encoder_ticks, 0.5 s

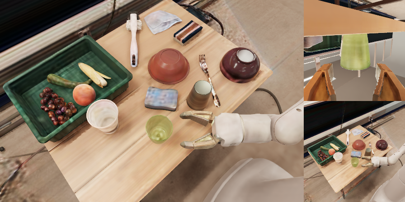R joints -45 83 71 128 -23 -40 -63, 369 79 67, 72 68 -8, -69 73 0, 99. Camera 297 271 618, 33 -31 -89, -69 -72 -1
1539,2989,2858,3507,1790,1589,1332,99

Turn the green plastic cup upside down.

1553,3013,2846,3488,1764,1591,1334,100
